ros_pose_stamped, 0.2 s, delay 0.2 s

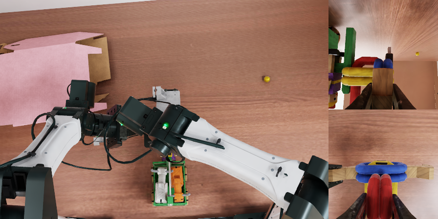R 244 9 164, 33 -3 -94, -5 -100 2, 24. L 264 76 110, 1 -83 -56, 100 0 1, 16. Camera 38 20 909, 33 -1 -94, -7 -100 -1
right_pose: {position: {x: 0.2437, y: 0.0091, z: 0.1636}, orientation: {x: 0.986, y: -0.022, z: 0.167, w: 0.012}}
right_gripper: {position: 0.0238}
left_pose: {position: {x: 0.2641, y: 0.0762, z: 0.1096}, orientation: {x: 0.625, y: 0.623, z: -0.329, w: 0.335}}
left_gripper: {position: 0.0160}

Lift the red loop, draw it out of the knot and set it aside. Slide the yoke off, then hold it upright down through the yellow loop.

right_pose: {position: {x: 0.2447, y: 0.0100, z: 0.1655}, orientation: {x: 0.985, y: -0.023, z: 0.168, w: 0.009}}
right_gripper: {position: 0.0215}
left_pose: {position: {x: 0.2787, y: 0.0742, z: 0.1099}, orientation: {x: 0.632, y: 0.614, z: -0.336, w: 0.333}}
left_gripper: {position: 0.0147}
